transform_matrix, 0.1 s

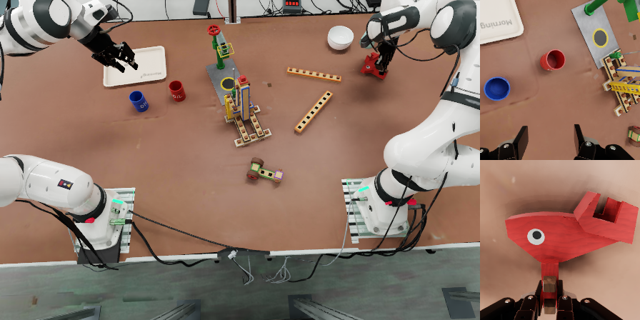R 570 -686 45, -27 -24 -93, 68 -73 -1, 19. L 422 369 300, 1 -37 -93, -17 -92 36, 57. Camera -257 11 1030, 39 -1 -92, -5 -100 -1
right matrix: 0.681 0.682 -0.268 0.570 0.637 -0.732 -0.241 -0.686 -0.361 -0.007 -0.933 0.045; gripper: 0.019
left matrix: 0.985 -0.173 0.008 0.422 -0.158 -0.917 -0.366 0.369 0.071 0.360 -0.930 0.300; gripper: 0.057

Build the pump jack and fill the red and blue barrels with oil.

right matrix: 0.681 0.681 -0.269 0.569 0.638 -0.732 -0.241 -0.685 -0.361 -0.007 -0.933 0.063; gripper: 0.000
left matrix: 0.985 -0.173 0.008 0.423 -0.158 -0.917 -0.366 0.369 0.071 0.359 -0.930 0.300; gripper: 0.058
